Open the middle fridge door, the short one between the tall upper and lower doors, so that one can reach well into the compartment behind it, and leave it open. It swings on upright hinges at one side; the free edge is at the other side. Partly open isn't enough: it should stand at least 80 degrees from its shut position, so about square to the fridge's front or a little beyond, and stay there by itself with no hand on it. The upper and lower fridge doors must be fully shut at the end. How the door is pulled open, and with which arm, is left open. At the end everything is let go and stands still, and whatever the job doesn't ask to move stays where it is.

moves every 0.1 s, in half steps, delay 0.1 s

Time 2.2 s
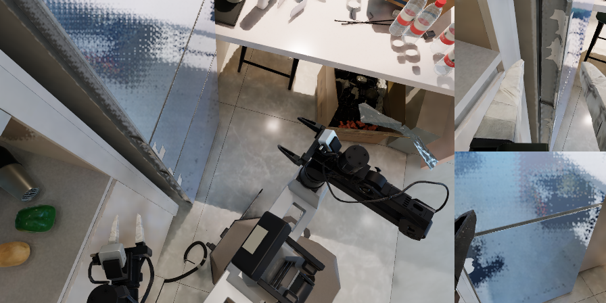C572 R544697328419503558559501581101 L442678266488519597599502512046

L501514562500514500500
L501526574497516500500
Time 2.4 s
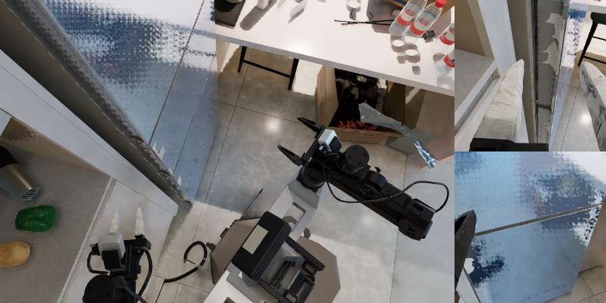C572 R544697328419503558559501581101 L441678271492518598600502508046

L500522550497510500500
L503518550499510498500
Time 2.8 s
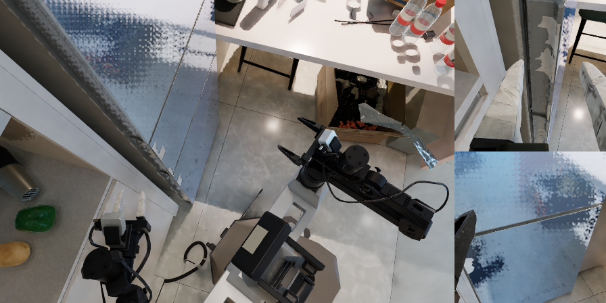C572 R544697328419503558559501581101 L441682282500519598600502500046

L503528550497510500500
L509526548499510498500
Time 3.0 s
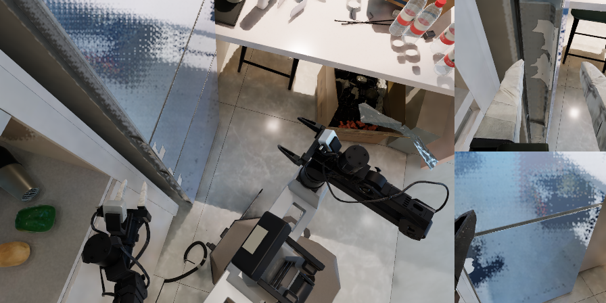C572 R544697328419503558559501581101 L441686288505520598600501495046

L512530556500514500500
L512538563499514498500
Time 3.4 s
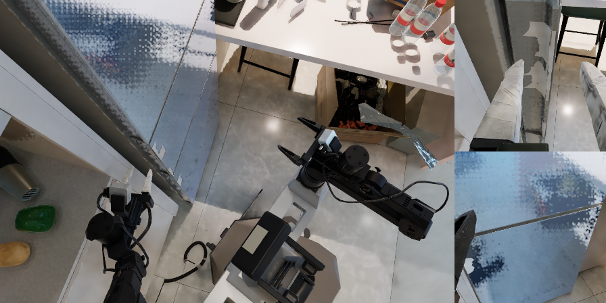C572 R544697328419503558559501581101 L443691297512521597599501488046

L510520533500508500500
L511518532500508500500
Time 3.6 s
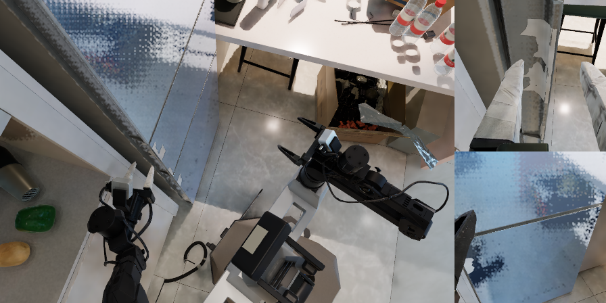C572 R544697328419503558559501581101 L443694301515521597599500485046

L509522526
L507516520500504500500
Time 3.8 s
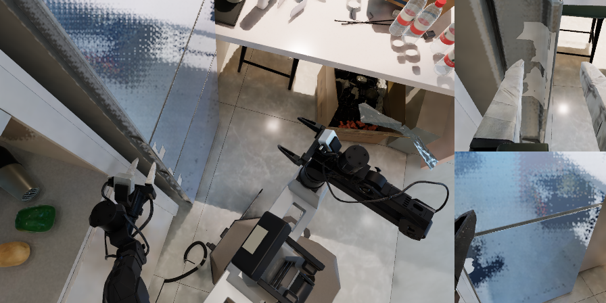C572 R544697328419503558559501581101 L444696304517521596598500482046

L508512517
L506510515502504499500
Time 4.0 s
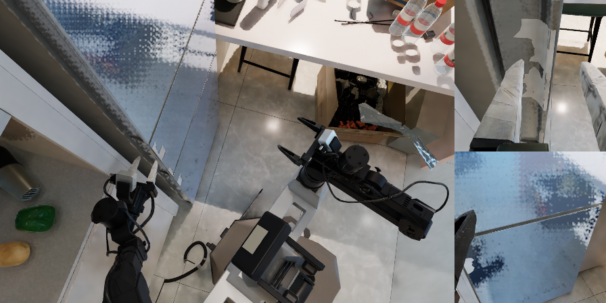C572 R544697328419503558559501581101 L445697306518521596598500481046

L506508515
L505510514499504498500
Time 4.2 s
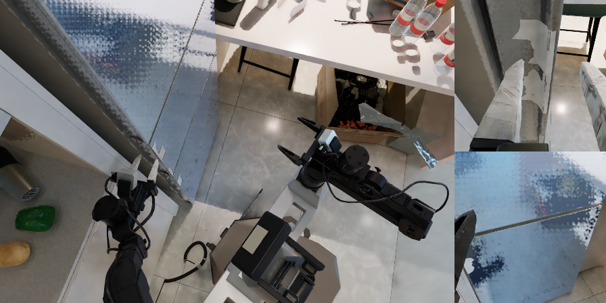C572 R544697328419503558559501581101 L445698307519521596598500480046

L507508512
L507506510
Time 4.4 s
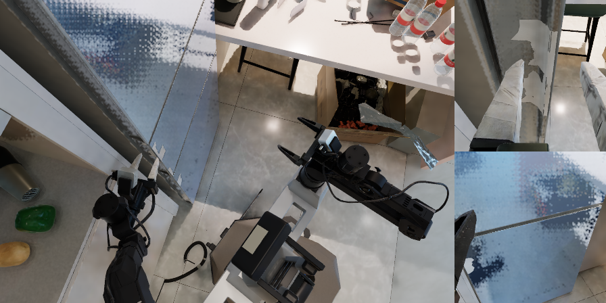C572 R544697328419503558559501581101 L445699308520521596598500480046

L505504506
L504502502
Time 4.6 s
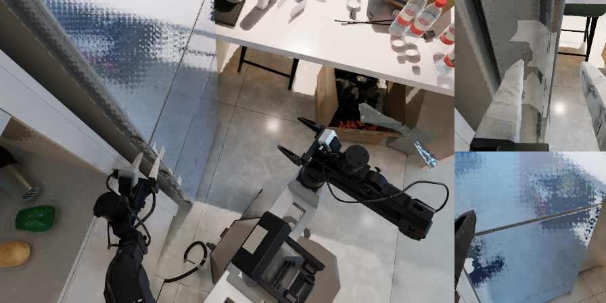C572 R544697328419503558559501581101 L445699309521521596598500479046

hold
hold
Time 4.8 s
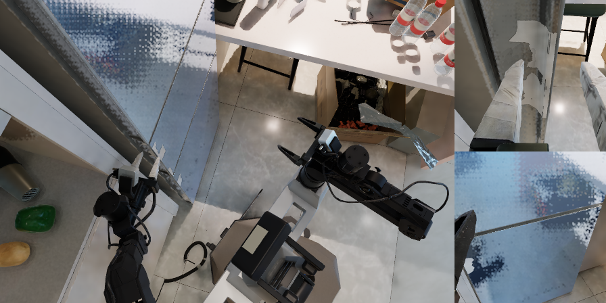C572 R544697328419503558559501581101 L445699309521521596598500479046

L505500506500502500495
L507500512500502500495
L505502514
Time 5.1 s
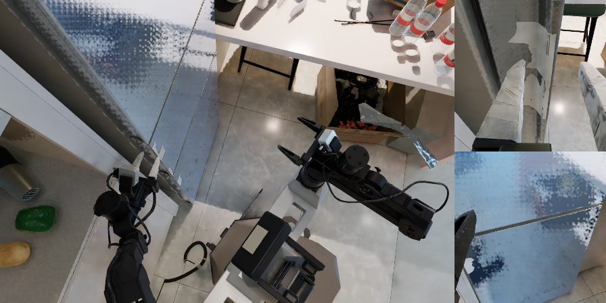C572 R544697328419503558559501581101 L446699309521521595598500478044

L505502514
L505502514
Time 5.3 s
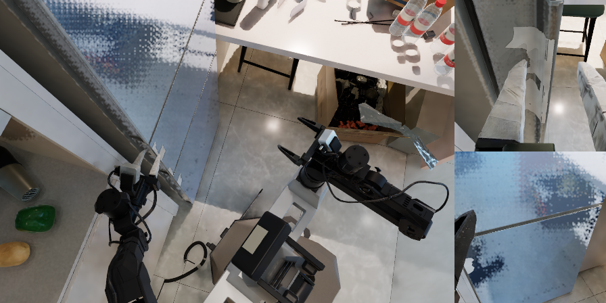C572 R544697328419503558559501581101 L446699311522521595597500478041

L504500512
L504502512
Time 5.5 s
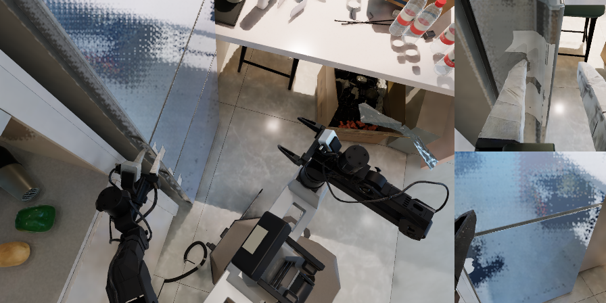C572 R544697328419503558559501581101 L447699312522521595597500478041

L504502515
L504502512
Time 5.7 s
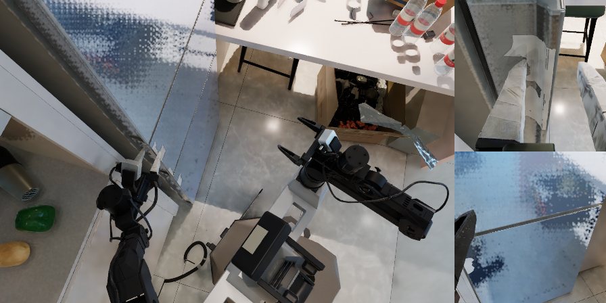C572 R544697328419503558559501581101 L447699313522521595597501478041

L507502512
L505500514
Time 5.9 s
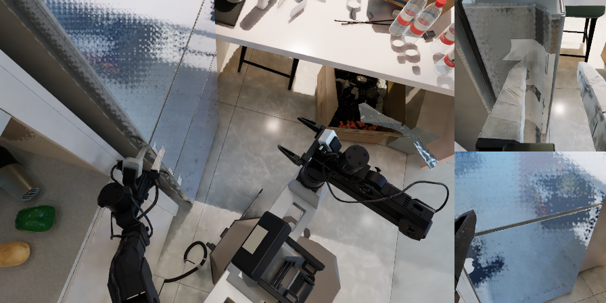C572 R544697328419503558559501581101 L447699314522521595597501478041

L505500514
L504502512
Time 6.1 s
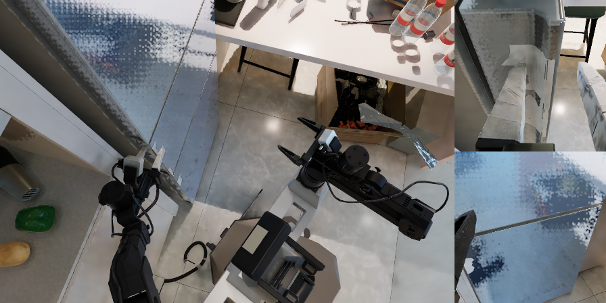C572 R544697328419503558559501581101 L448699315522521595597501478041

L500500500
L500500500
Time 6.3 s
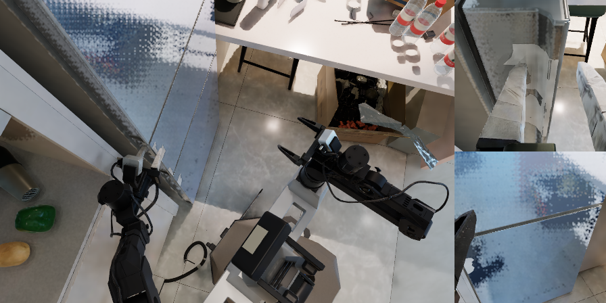C572 R544697328419503558559501581101 L447699315521522595598500478040

hold
hold
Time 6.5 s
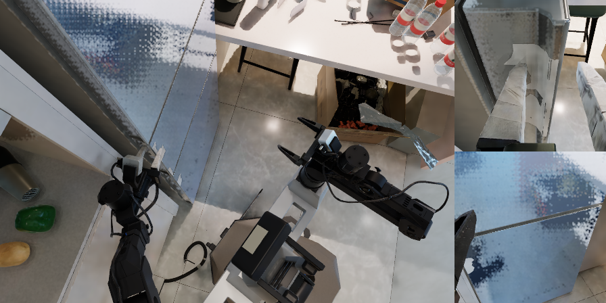C572 R544697328419503558559501581101 L447699315521522595598500478040

L500500500500500500460
L499500498500500500460
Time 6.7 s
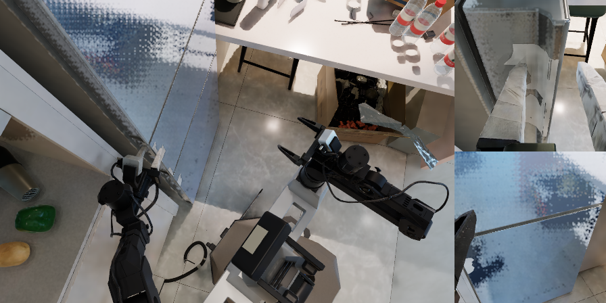C572 R544697328419503558559501581101 L447699315521522595598500478033

L502500499500500500474
L500500500500498500492
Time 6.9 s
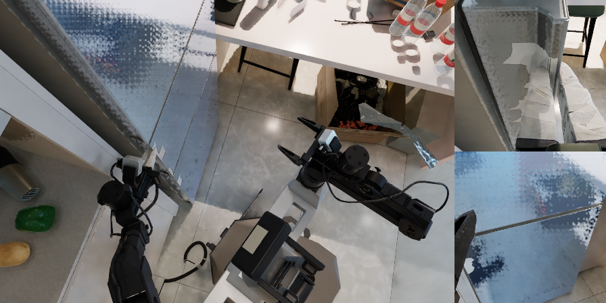C572 R544697328419503558559501581101 L447699315522522595597500477009

L500500500500498500492
L498500501500498500492
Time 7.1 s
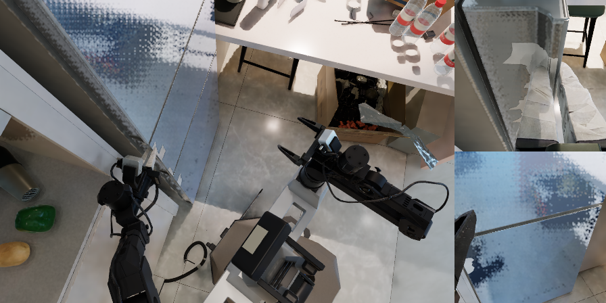C572 R544697328419503558559501581101 L447699315522521595597500477009

L500500500
hold
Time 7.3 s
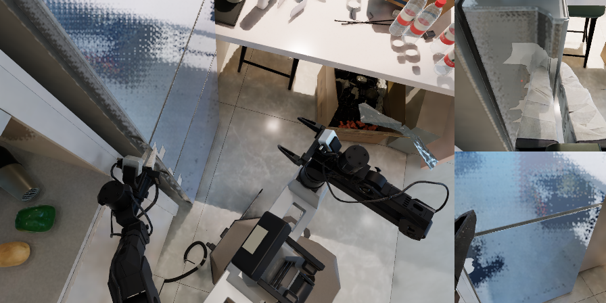C572 R544697328419503558559501581101 L447699315522521595597500478009

R497486500496498495485 L507500500
R496474498493496490485 L513500498500496500492
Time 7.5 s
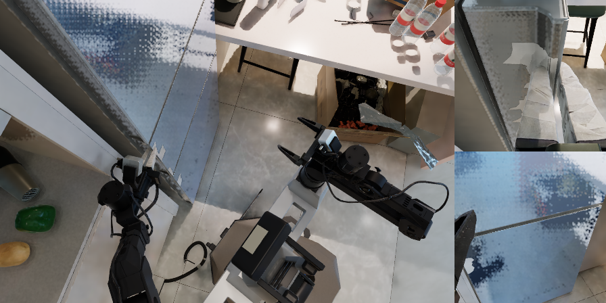C572 R544697328419503558559501581101 L447699315522521595598500478009

R489456498488494484476 L520500497
R484448499486492478483 L526500495
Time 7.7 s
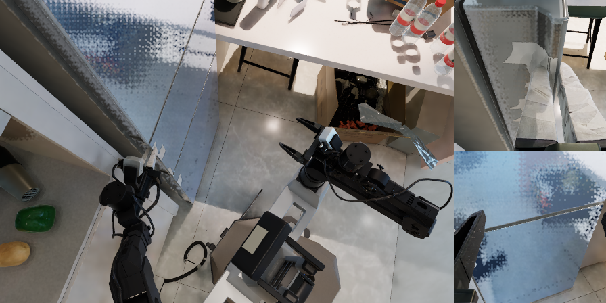C572 R543694328418508557557501582084 L447699315518521596598501481010

R477444502485492476476 L531500494499502498491
R472446503485490476484 L535502494
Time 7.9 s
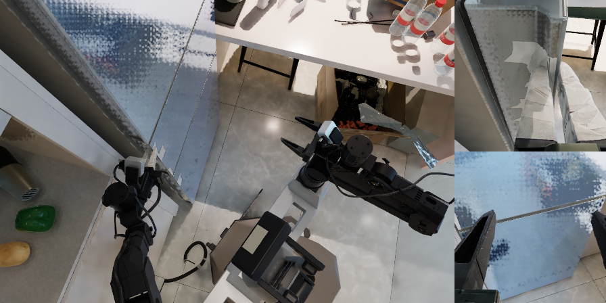C572 R542689327418516555555501583068 L447699315515521597599501484010

R469450508485492476477 L542502493499504498491
R463452510486490475484 L547502492499506498491
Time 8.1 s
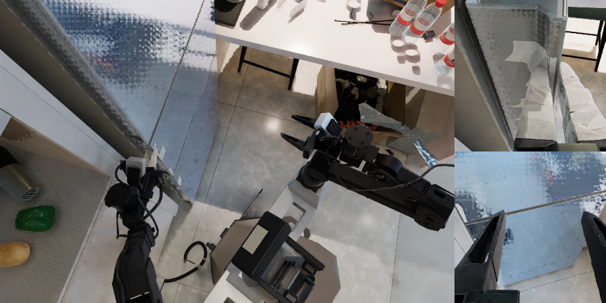C572 R540684328418525551553502585053 L448699315513521597599501487010

R457456512486492475476 L551502492499508498491
R453460510486490475483 L554502492498510497491
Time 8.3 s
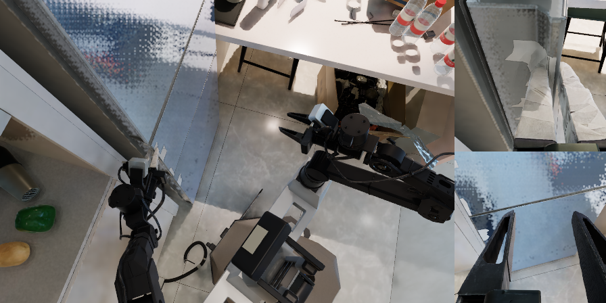C572 R537680328418531549551501586042 L448699315510521597599502489010

R450466513486492475476 L558502491498508497491
R444468512486492475484 L545500494500500500491
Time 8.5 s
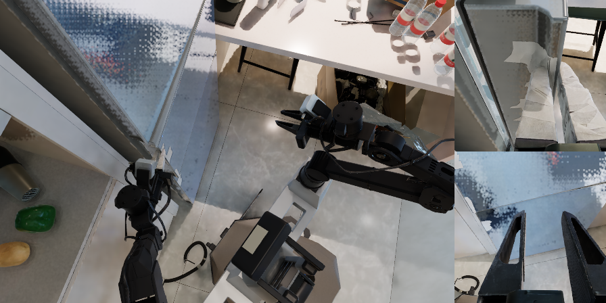C572 R533676330420539545549501587027 L453699314513521597599501486010

R437474509488488474482 L548500494500492500492
R436478515488492474489 L561500492500490500492
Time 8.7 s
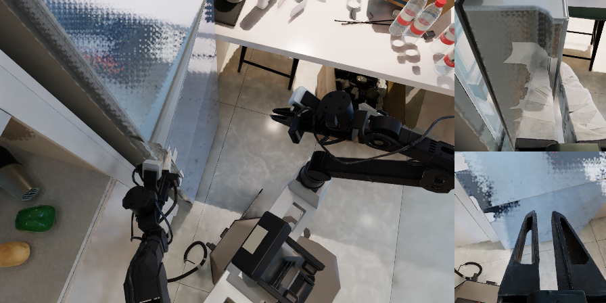C572 R527672331423549540546501589007 L459699313512522597599500487009

R437486512486492475500 L572500493500488500492
R438492511488492477500 L576500495500488500492
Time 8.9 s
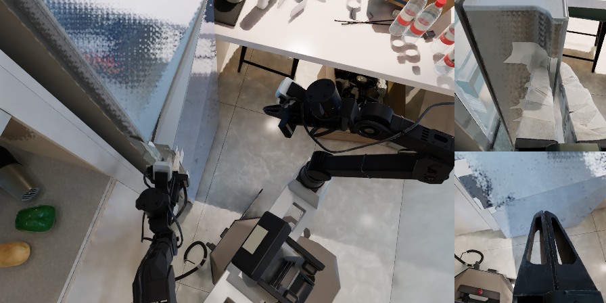C572 R522670332426557536544501590000 L465699312507522597600500492009

R453498508492494483500 L558502497500492500492
R455502506494494485500 L556502498500494500492
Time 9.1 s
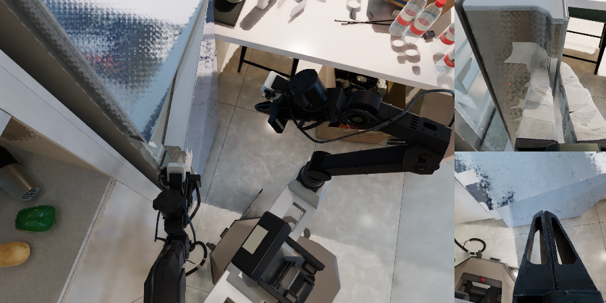C572 R517669333429563532542501591000 L472699312503522597600500497009

R452502506491492482500 L563500501502490499492
R452502506492494483500 L557502500500488500492
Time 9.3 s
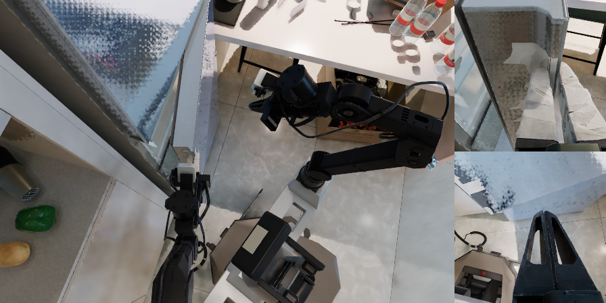C572 R513669334432567530541501591000 L478699311501522598600500499009

R449508506494494482500 L560502503500488500492
R448512504493492480500 L564500505500488500492
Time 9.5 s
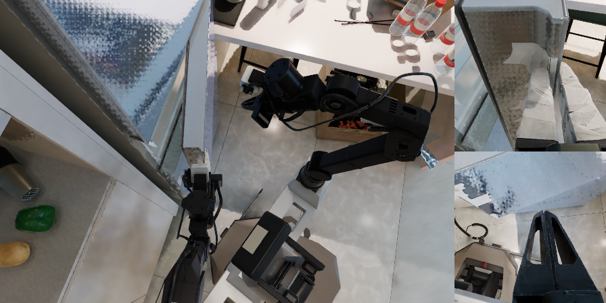C572 R509669334435571526538501592000 L485699311496522598600500504009

R451512504494494482500 L558500504500488500492
R447518502494494482500 L559502506500488500492
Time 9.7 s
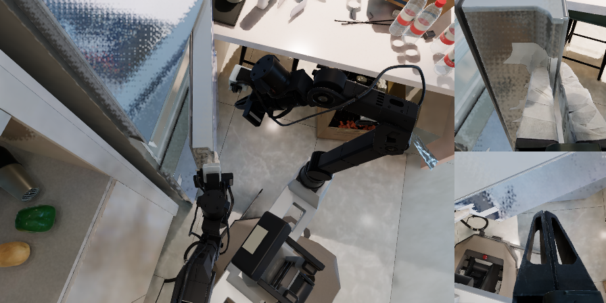C572 R504670334439575524537501593000 L491699312492522597600500508009

R446522501493492480500 L562502509500488500492
R452520503494494482500 L550500507500490500492
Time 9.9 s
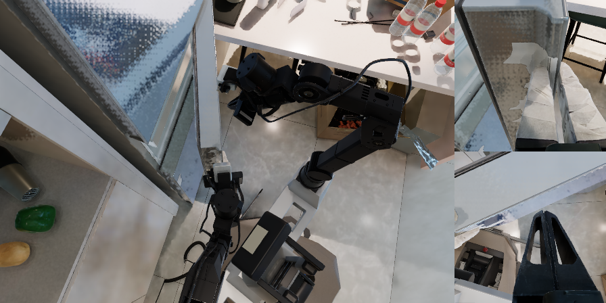C572 R500671334443579521535500594000 L497699312487521597599500513009

R456522501495494484500 L540500507500492500492
R460522497495494486500 L532502506500494500492
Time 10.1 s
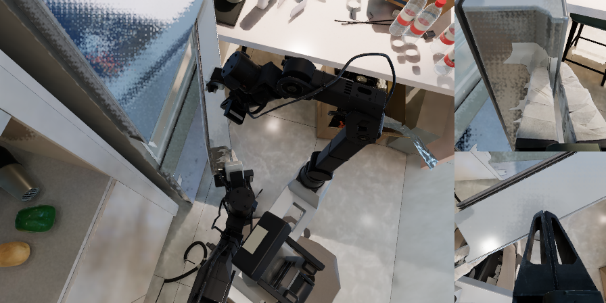C572 R496673335447583519533500594000 L502700313484521596599500516009

R463522498495496486500 L526502505498494501492
R469520498496496488500 L521500504500494500492
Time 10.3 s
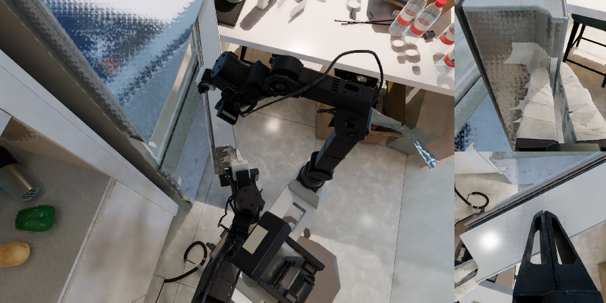C572 R492674335450585517532500595000 L505700314482521596598500518009

R478514497497496492500 L512502503
R483512498498498494500 L508502504
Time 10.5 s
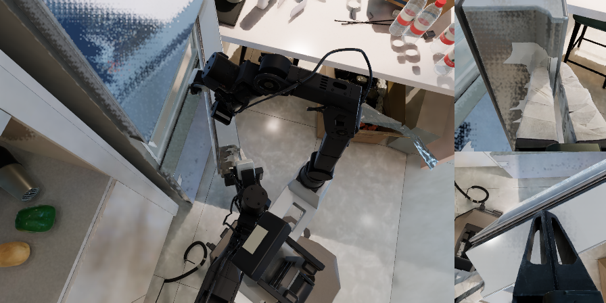C572 R490676335453587515531500595000 L507700314480521596598500520009

R486510495498498494500 L505500504498498501492
R485510496498496494500 L508500504498496501492
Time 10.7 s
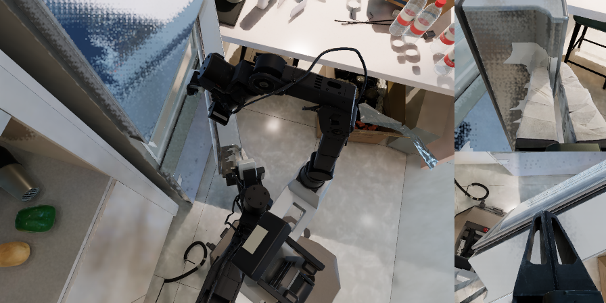C572 R489677335454588514530500595000 L508700314480520596598500521009

R485512496498496494500 L508502504
R485512496 L507502502
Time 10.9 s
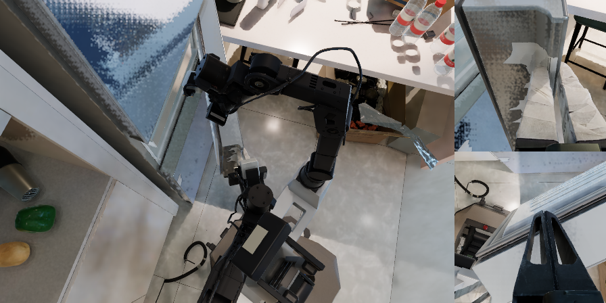C572 R487677334456589514530500595000 L510700315479521596598500522009

R486512495498498494500 L504500502500498500492
R490508497
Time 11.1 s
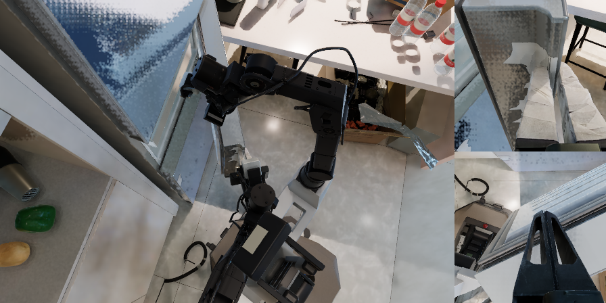C572 R486678334457589513529500596000 L510700315478521595597500522009

R494504499
hold
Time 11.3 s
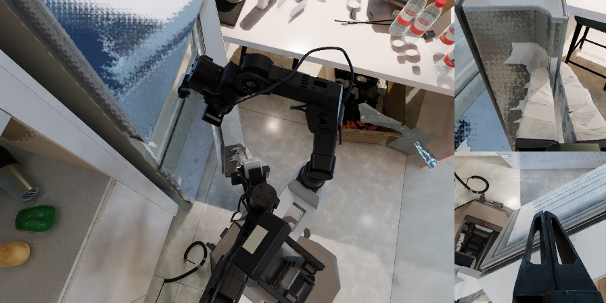C572 R486679334458590513529500596000 L511700315478521595597500523009

hold
hold
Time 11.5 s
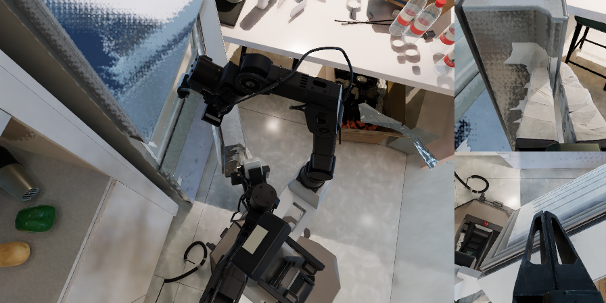C572 R485679334458590513529500596000 L511700315478521595597500523009

R489524496 L498500501498498501532
R481550494 L498502501498498501532
R488568494 L500500487500510500525
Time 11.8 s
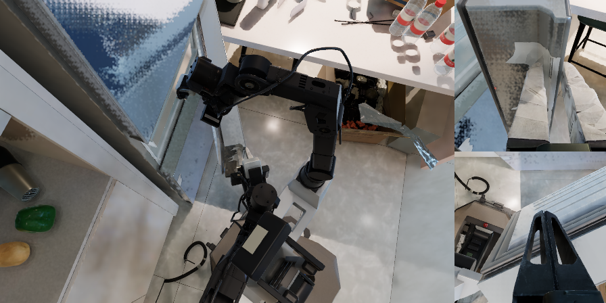C572 R484681334458590512529500596000 L510699315476521595597501524025

R498568497 L501500472500516500507
R512548499 L495500464498516501500
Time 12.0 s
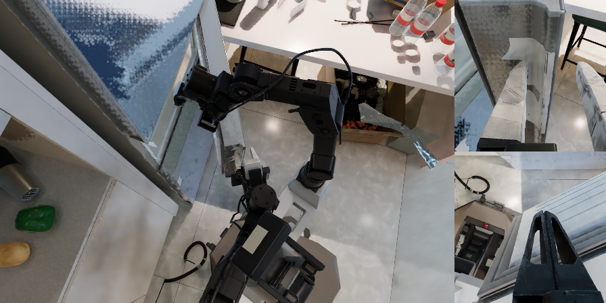C572 R482688333458590512528501596000 L511700313481521596598500520040

R521532502 L492494463500514500500
R531514504 L488496464500514500500
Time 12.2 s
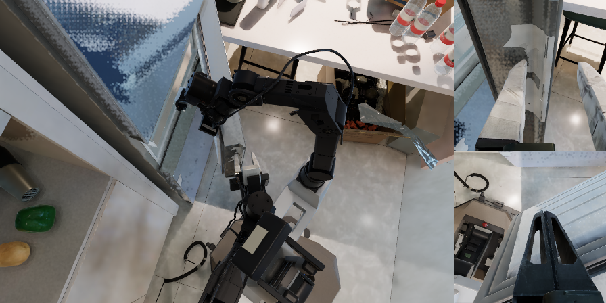C572 R483693333459591511528501596000 L512700311485521597599500515041

R538504507500504503500 L488498464498514501500
R542496506500510503500 L484498465500512503515
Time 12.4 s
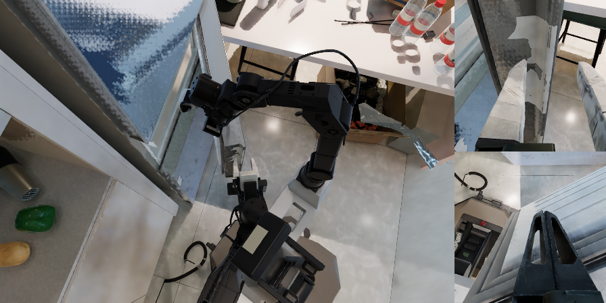C572 R486695333459591512529500596000 L511700306492521597600499509041

R545496506500512503500 L485496466501512502515
R560498507501518502500 L483498468500512500519
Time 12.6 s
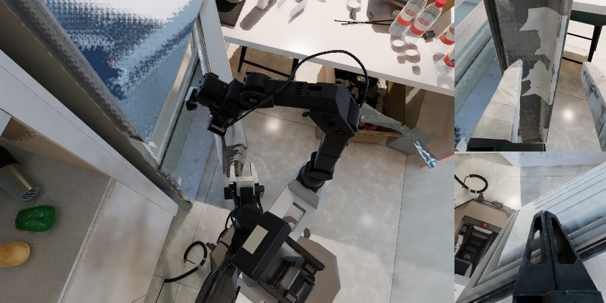C572 R489694334458590513531501595000 L510699303496521598600500504051

R571498512501522502500 L482498469498512501512
R581498515501524502500 L481498472500510503518
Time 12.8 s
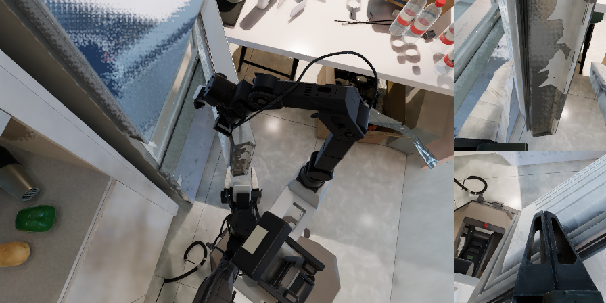C572 R495695334459590515537501593000 L509700300501522598600499500063

R582496519501526502500 L482496473501508502513
R564496515501520502500 L487498480500506500507
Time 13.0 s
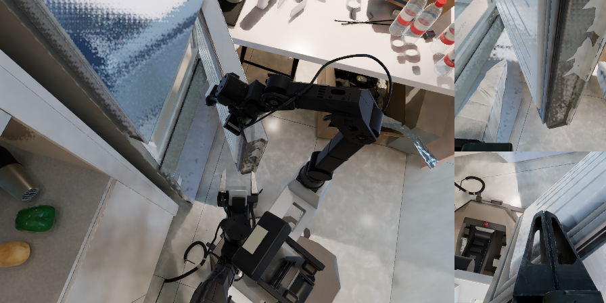C572 R502695336461590519545501589000 L507699297504521598600500496075

R562496516501518502500 L488498481500506500512
R570500520503522500500 L488496481501506502511
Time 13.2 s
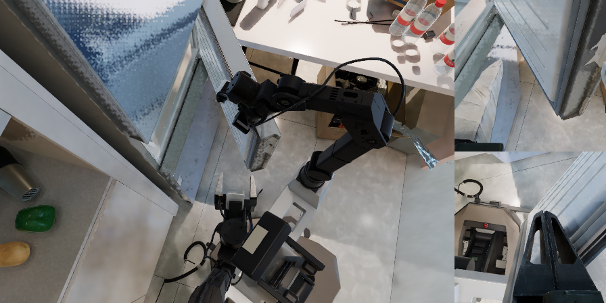C572 R508694337461590521550501587000 L506699295506522597600499494081

R570498520501524502500 L487496482500506503506
R571498522501524502500 L488496484500506503513
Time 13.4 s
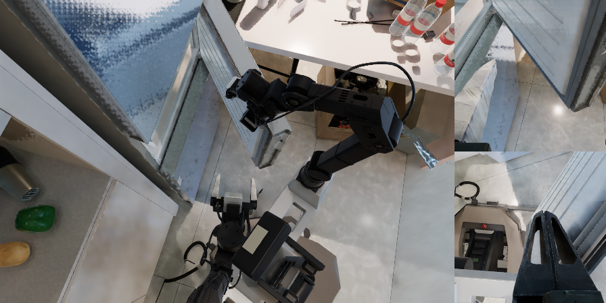C572 R514695340463590524556501583000 L505699293508521597600499492088

R575498527502524503500 L487496482501506502512
R571500525501522502500 L488498484500504500507
